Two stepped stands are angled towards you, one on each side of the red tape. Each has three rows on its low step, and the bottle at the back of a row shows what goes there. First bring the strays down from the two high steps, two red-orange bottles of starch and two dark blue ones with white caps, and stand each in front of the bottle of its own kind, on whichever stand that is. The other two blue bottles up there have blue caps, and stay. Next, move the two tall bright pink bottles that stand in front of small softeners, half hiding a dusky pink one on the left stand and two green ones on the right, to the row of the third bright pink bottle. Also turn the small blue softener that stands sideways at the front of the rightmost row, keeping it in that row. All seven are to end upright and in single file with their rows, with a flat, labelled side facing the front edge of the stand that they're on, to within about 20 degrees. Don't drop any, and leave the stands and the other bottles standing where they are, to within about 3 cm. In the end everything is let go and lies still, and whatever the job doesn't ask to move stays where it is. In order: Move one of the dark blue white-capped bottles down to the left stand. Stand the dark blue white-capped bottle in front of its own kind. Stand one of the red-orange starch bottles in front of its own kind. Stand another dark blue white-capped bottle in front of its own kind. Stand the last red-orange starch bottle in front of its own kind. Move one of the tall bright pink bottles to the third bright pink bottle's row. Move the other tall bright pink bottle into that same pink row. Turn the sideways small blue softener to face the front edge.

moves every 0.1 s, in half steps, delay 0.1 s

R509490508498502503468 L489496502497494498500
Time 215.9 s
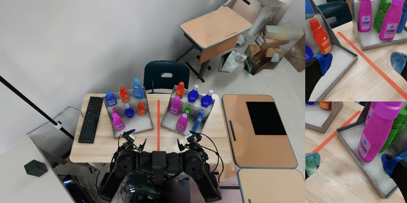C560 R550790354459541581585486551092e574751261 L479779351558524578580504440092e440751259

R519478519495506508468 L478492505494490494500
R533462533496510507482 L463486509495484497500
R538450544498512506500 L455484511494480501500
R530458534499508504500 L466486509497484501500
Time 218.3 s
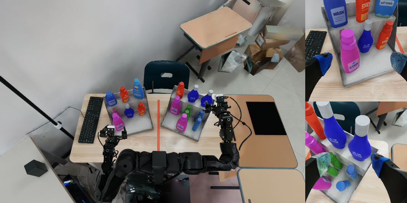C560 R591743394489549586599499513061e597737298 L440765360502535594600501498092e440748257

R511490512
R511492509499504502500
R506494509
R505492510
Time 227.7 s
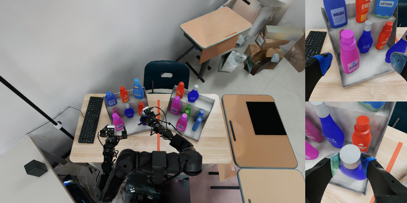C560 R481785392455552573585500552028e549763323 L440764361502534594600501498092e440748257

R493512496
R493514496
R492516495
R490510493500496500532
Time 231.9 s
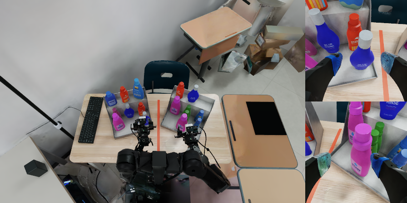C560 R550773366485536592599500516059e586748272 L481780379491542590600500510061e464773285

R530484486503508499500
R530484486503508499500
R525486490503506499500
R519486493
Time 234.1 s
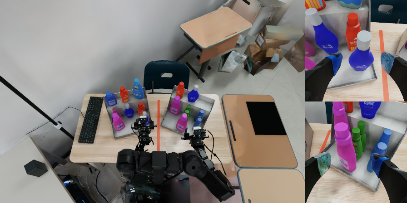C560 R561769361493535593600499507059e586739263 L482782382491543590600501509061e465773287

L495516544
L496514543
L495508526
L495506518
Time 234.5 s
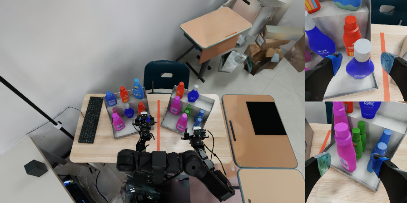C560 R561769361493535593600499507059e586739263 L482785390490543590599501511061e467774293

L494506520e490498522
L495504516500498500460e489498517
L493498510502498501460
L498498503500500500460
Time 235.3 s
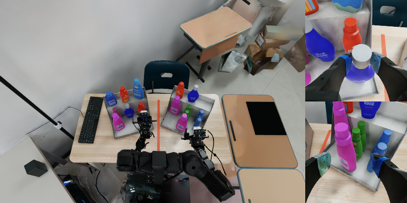C560 R561769361493535593600499507059e586739263 L482786393490543590599501511028e466774297

L497482501
L498470499
L499456502
L500458507507500500490
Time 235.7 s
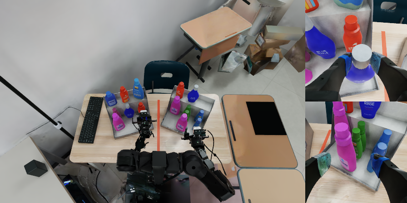C560 R561769361493535593600499507059e586739263 L481786392490547588599501511028e465774297

L501468510509498501490
L501484506506498502490
L501486506507500500490
L501486506506500499490
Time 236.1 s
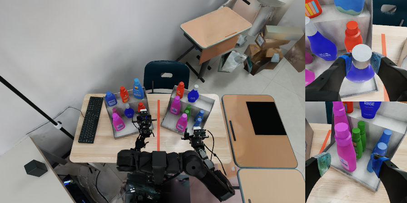C560 R561769361493535593600499507059e586739263 L481783392489545588599501512028e465774298

L499488504
L501490503
L501490503
L501492503
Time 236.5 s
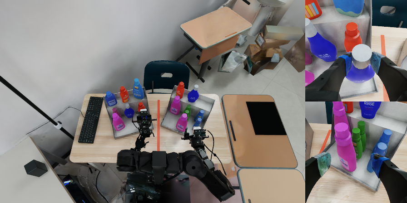C560 R561769361493535593600499507059e586739263 L481782392489544589599501511028e465774298

L499496502
hold
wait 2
L484498499
L469498499
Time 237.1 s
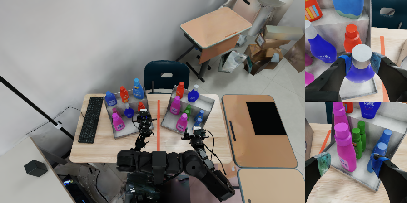C560 R561769361493535593600499507059e586739263 L481781393490544589599500511028e465773298

L441500500501494503490
L426504500499492502490
L448504499
L448502502499494502490
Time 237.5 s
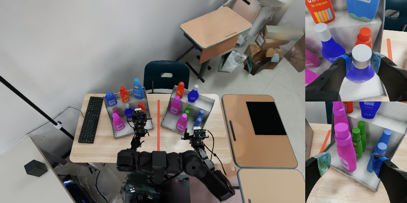C560 R561769361493535593600499507059e586739263 L471780393487543589599500514028e461773297

L439502506498492499490
L439504506499490502490
L444504509499492502490
L453506510497496501490
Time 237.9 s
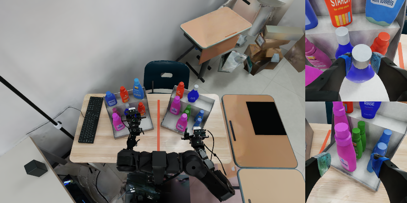C560 R561769361493535593600499507059e586739263 L462780394483543589598500518028e457772297

L460502507
L467506507
L473512509500498500490
L476512504
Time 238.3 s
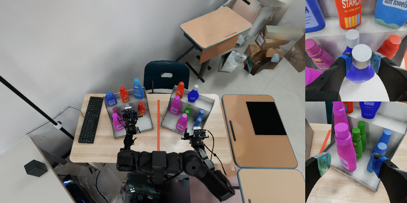C560 R561769361493535593600499507059e586739263 L455780396482543589598500520028e455772298

L487514501
L493518500
L493524500
L494526498
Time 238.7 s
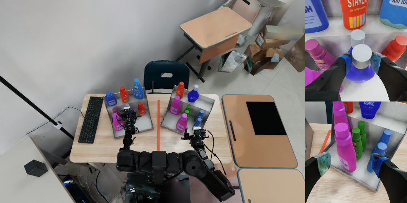C560 R561769361493535593600499507059e586739263 L453782397481542589598501521028e455772298

L495526497
L496524495
L496522495
L496516495496500499533
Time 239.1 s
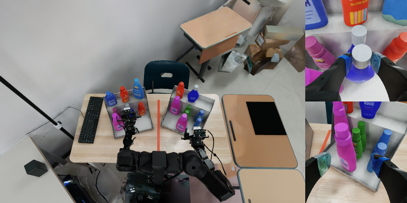C560 R561769361493535593600499507059e586739263 L453785397481542589598501521028e455772298

L498512496496498499533
L498512496497498498526
L499514494497500498507
L497516493494500498500
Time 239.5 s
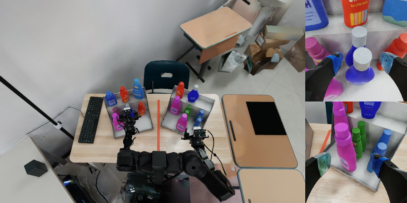C560 R561769361493535593600499507060e586739263 L453784398480540589598501521059e455772298

L497518493492500497500
L501514496
L499508497
L499506497
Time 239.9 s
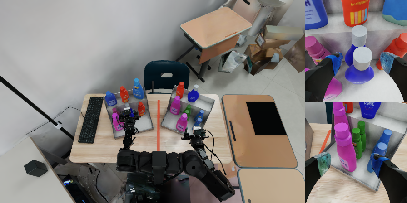C560 R561769361493535593600499507060e586739263 L453785397481541589598500521060e455772298

L499506497
L499504497
hold
hold
hold
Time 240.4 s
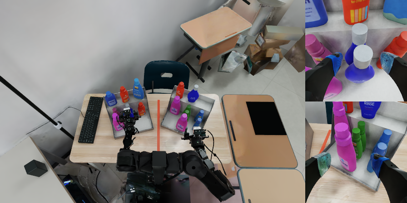C560 R561769361493535593600499507060e586739263 L453786397481542589598500521060e455772297

hold
L502488489
L504474476
L503452466
L501438462
L490432479502502501500
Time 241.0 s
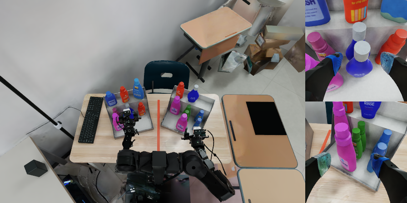C560 R561769361493535593600499507060e586739263 L453781392482544588598500520060e454772295

L481432500
L473420530499504502500
L474406555
L475392572503502502500
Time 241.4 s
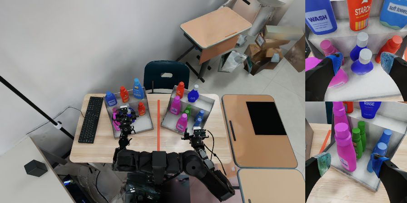C560 R561769361493535593600499507060e586739263 L450769392484548586598501518060e449769300

L485400574498502499500
L490404570
L496416562500502500500
L497438546
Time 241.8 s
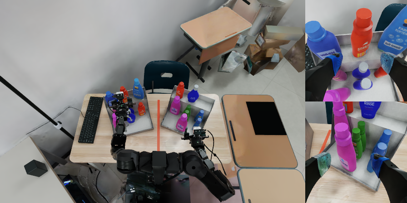C560 R561769361493535593600499507060e586739263 L447752405485549586599500517060e447762319

L497448538
L499472521
L502488508
L503496502
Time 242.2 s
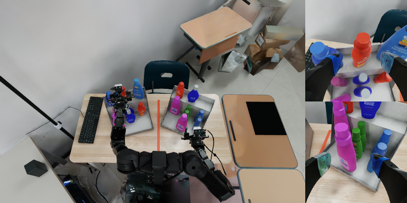C560 R561769361493535593600499507060e586739263 L445744411485549586599500517060e447756328

L504498501
L504496501
L503496502
L503496502
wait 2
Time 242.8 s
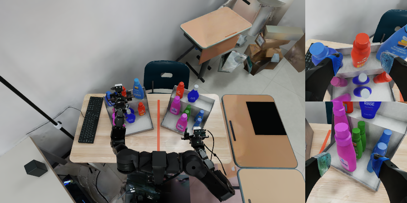C560 R561769361493535593600499507060e586739263 L446744411485549586599501517060e447756328

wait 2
L498506511498500499500
L496514521
L496520531
L496524536
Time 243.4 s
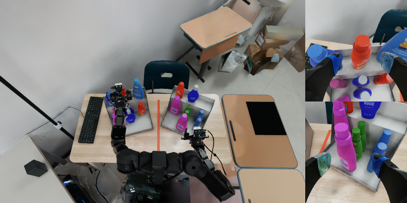C560 R561769361493535593600499507060e586739263 L445745414485550585599500517060e448755329

L495524537
L496524536
L498518529
L496516524
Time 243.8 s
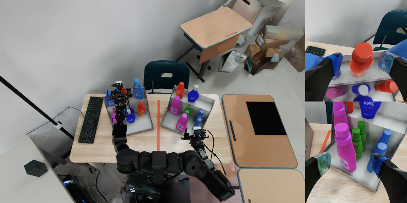C560 R561769361493535593600499507060e586739263 L444750421485550585599500517060e449754331

L497508512500498500460
L499504504500498500460
L502498501500500500460
L498498499500500500472
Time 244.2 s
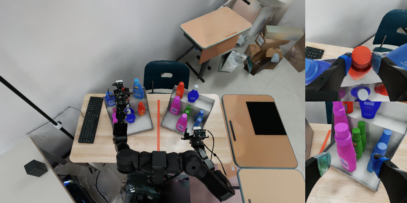C560 R561769361493535593600499507060e586739263 L444751423485550585599500517029e450753332

L497498501500500500472
L497498501500500500472
L497490501
L500482500
L500468500
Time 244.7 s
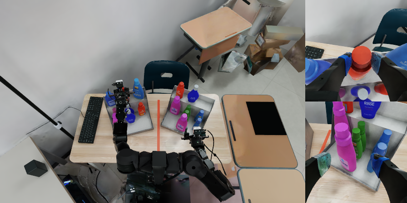C560 R561769361493535593600499507060e586739263 L444751423485552584599500517029e450753333

L501456503
L499460504
L498476503506500502490
L497490501
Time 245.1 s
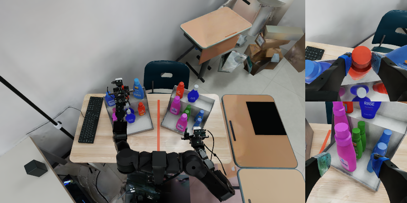C560 R561769361493535593600499507060e586739263 L445747423486552584599499517029e450750334

L497492501
L497492501
L497492501
L499494502
L499496502
hold
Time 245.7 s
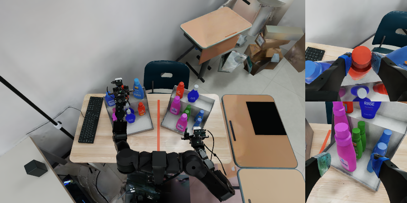C560 R561769361493535593600499507060e586739263 L444746423486551585599500517029e450750335

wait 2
L508484495500502500490
L517468489500506500490
L532454480502510501490
L542452472503512499490
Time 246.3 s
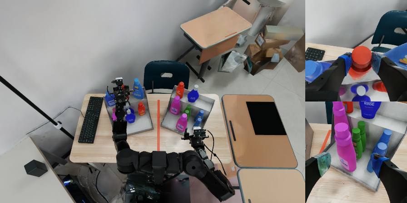C560 R561769361493535593600499507060e586739263 L446743422487552585599501515029e450750335

L556470462501512498490
L558486454501512498490
L547500464500510500490
L545520465498508499490
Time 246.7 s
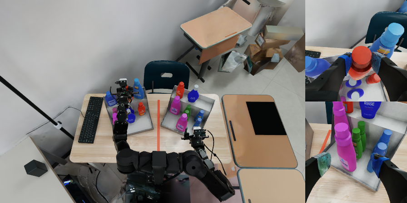C560 R561769361493535593600499507060e586739263 L456736414494550586600501507029e450751334

L549530458498508499490e489524473
L553534456498510499490e485524471
L542548458497508501490
L538556460497508501490
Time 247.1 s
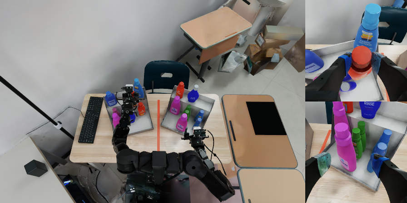C560 R561769361493535593600499507060e586739263 L465741407499550587600500501029e449755329

L536556464497506501490
L534566470496506499490
L530570476497508498490e493528452
L529572478497508498490e494526453
